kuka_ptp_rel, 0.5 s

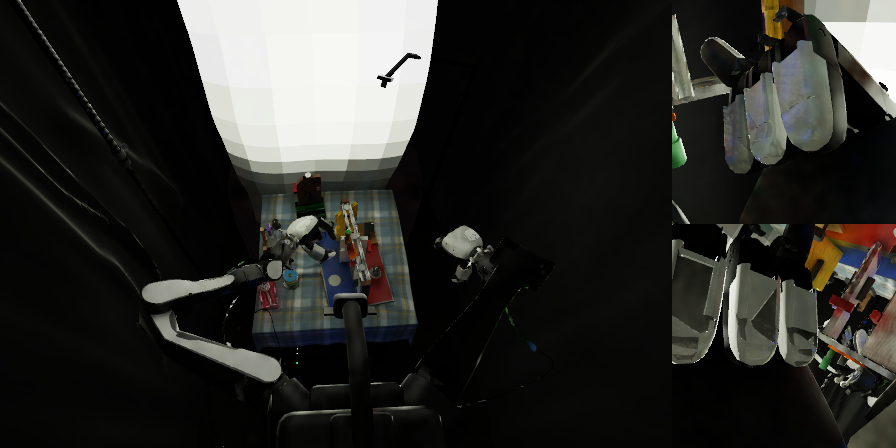R joints -95 -23 50 9 72 -40, 362 -324 124, -6 46 -89, -94 -33 -11, 84, tips 37 131 72, 41 20 87, 26 79 3, 39 82 -12, 57 74 -22. L joints 30 -54 47 133 31 -120, 414 25 147, -13 -92 -37, 99 -14 0, 38, tips 22 -104 81, 24 -44 87, 19 -76 14, 35 -76 4, 52 -75 -7. Camera -126 46 1162, 52 -3 -85, -4 -100 1

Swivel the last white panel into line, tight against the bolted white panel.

R: GRIP(88.2)
L: PTP_REL {A1 4.41, A2 -7.79, A3 6.33, A4 10.98, A5 6.95, A6 -20.47}
L: GRIP(34.8)
